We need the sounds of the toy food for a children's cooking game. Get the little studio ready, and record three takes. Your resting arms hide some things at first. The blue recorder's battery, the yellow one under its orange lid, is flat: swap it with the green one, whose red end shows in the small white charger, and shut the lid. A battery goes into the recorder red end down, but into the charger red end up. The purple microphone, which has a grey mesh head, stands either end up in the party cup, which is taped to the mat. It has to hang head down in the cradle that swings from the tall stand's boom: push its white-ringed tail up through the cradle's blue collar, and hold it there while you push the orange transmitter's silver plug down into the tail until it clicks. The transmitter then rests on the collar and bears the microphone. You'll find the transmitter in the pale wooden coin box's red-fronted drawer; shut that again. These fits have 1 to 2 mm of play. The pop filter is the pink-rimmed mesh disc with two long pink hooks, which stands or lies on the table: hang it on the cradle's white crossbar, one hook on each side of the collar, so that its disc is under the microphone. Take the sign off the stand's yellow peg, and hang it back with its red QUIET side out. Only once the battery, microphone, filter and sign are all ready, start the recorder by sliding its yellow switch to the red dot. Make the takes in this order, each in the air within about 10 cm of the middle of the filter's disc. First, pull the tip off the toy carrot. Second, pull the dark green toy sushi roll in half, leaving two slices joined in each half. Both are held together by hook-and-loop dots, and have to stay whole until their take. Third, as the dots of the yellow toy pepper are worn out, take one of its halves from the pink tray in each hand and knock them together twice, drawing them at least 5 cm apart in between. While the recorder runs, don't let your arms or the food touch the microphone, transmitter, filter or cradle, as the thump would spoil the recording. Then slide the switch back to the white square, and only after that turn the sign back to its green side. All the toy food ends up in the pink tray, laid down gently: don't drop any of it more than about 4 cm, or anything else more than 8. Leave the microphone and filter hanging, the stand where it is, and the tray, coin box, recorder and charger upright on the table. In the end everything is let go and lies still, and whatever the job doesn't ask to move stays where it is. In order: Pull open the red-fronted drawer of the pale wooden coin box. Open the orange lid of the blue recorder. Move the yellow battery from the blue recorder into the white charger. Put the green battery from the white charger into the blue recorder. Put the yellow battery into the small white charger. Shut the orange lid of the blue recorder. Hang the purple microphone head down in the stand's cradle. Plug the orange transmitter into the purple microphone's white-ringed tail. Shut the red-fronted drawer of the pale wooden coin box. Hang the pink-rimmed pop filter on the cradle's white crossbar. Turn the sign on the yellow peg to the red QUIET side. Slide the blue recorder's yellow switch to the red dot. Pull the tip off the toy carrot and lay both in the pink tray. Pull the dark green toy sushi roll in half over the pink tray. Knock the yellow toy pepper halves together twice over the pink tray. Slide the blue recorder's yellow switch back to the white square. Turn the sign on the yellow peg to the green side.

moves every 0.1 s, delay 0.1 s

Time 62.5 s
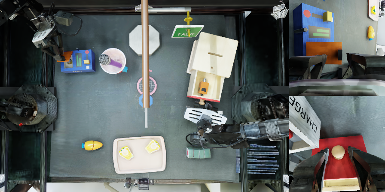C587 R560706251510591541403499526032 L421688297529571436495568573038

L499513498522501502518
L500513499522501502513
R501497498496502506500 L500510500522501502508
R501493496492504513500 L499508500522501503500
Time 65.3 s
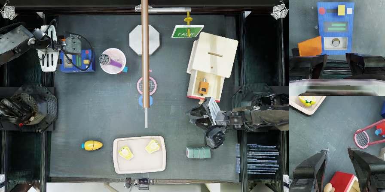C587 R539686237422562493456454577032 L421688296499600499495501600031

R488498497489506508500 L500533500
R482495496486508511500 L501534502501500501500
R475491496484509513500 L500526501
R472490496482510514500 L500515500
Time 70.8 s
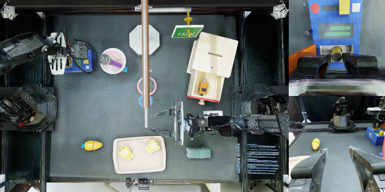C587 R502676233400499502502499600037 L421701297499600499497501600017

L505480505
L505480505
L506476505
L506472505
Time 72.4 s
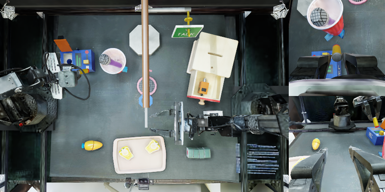C587 R502676233400499502502499600037 L442682280554581524496473596017

L525489482501504485500
L525492480499504487500
L528495477497504486500
L527496476497505487500
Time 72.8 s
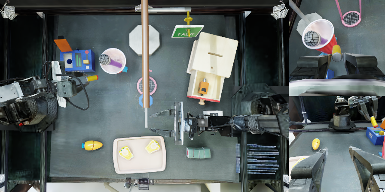C587 R502676233400499502502499600037 L450679273570568522495474596017

L528496474497505488500
L530496472495505487500
L533495467495506487500
L534495467495506487500
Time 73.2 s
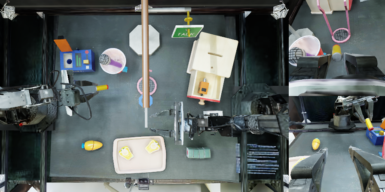C587 R502676233400499502502499600037 L459678264580558515496480598017

L534493467495504487500
L533493468494503488500
L525494476494501491500
L527492476495501490500
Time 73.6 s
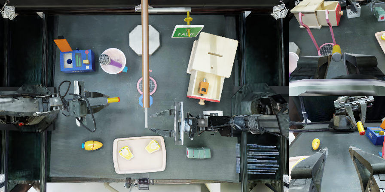C587 R502676233400499502502499600037 L469678254587548506500486599017

L531489473495501489500
L535488467494502487500
L528489474495502490500
L528490475495502489500
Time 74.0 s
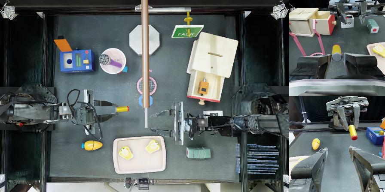C587 R502676233400499502502499600037 L477677245592540503500493600017

L529491474495501488500
L529491471495502488500
L524489475496502490500
L523489484498501487500
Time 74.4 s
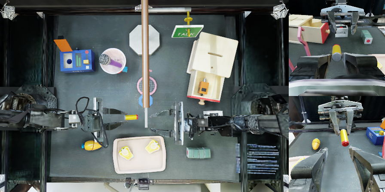C587 R502676233400499502502499600037 L485677238595530501500499600017

L522490490499501485500
L520490492500501485500
L516490492500502488500
L514492494500502489500
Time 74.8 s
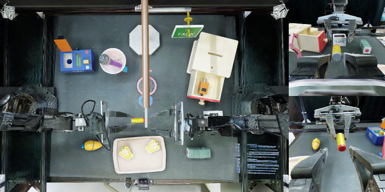C587 R502676233400499502502499600037 L491677236598518501499500600017

L512493495500502490500
L511493496500501491500
L510493498500500492500
L510493499499500492500
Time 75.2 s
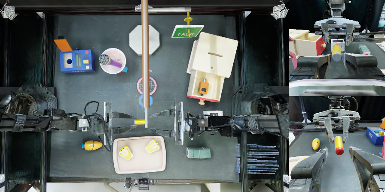C587 R502676233400499502502499600037 L493677235599510499501499600017

L510494499499501492500
L509494499499501493500
L507492499500500494500
L505492498500500496500
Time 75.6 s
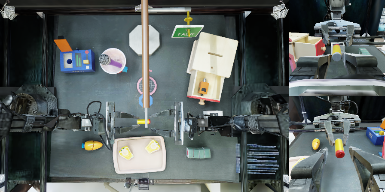C587 R502676233400499502502499600037 L495678235600505499501499600017

L504492497499501497500
L504492497500501497500
L504492497500501497500
L503493498
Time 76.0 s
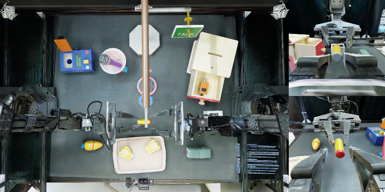C587 R502676233400499502502499600037 L496677235600503499501499600017

L501496499
L501498499
hold
hold
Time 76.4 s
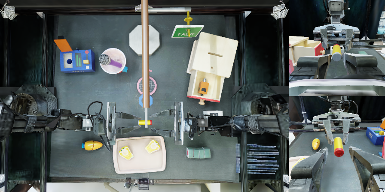C587 R502676233400499502502499600037 L496676234600502499501499600017

hold
hold
R499502499
R498504500
R499503500
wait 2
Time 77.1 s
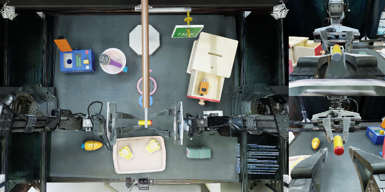C587 R502677233400499502502499600037 L497676234600501499501499600017

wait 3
R500500500500500500494
R500500500500500499494
R500500500500500499487
R500499500500500500487
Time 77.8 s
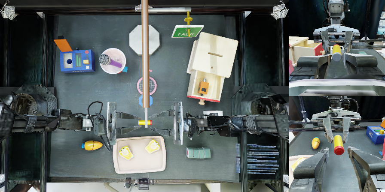C587 R502677233400500502502499600030 L497676234600502499501499600017

R500497500500500501487
R500497500500500501488
R500498499500500501490
R500498500500500501490
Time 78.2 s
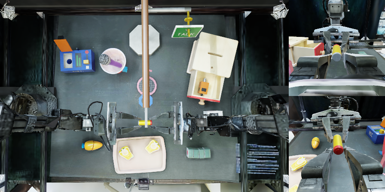C587 R502677233400500503503499600017 L497676234600501498502499600017

R500498500500500500494
R500498500500500500494
R500498500500500500494 L499500500500500500521
R500498500500500501504 L500499500500500500521
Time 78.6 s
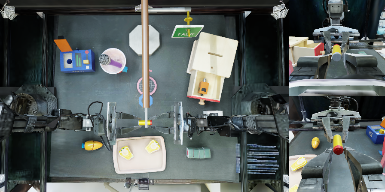C587 R502677233400500503503499600017 L497676234600501498502499600021

L500500500500500500513
hold
hold
hold
